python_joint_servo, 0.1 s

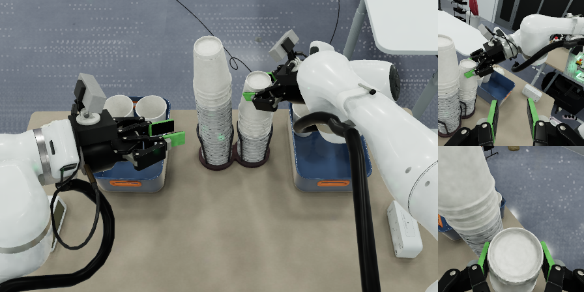R joints 23 11 -2 -105 72 147 -88, 681 -81 282, 47 72 -51, 84 -55 0, 68. L joints -41 -38 10 -139 -74 150 70, 426 84 455, 41 -87 -26, -81 -48 33, 44. Camera 0 -4 1058, 55 1 -83, 0 -100 -2
right.servo_j([0.395, 0.188, -0.032, -1.841, 1.256, 2.566, -1.528])
right.gripper.move(0.068)
left.servo_j([-0.712, -0.661, 0.176, -2.429, -1.287, 2.618, 1.214])
left.gripper.move(0.044)

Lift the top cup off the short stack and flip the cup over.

right.servo_j([0.395, 0.192, -0.028, -1.853, 1.290, 2.578, -1.565])
